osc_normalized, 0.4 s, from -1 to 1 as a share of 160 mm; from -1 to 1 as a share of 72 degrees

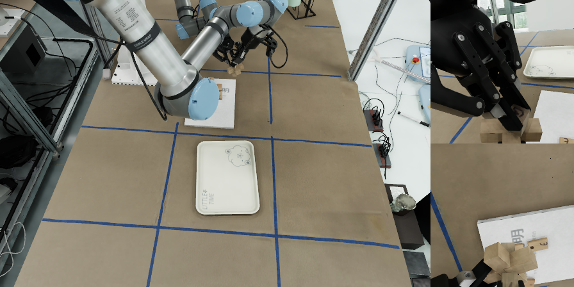R 424 -122 151, -46 1 -89, -17 -98 8, 20. L 421 -95 117, 41 -80 -43, -91 -38 -15, 20. Camera 409 -1138 998, -4 57 -82, 100 6 0

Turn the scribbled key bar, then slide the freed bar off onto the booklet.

[-0.005, -0.004, 0.003, -0.022, 0.013, 0.100, 1.00, 0.000, 0.000, 0.000, 0.000, 0.000, 0.000, 1.00]
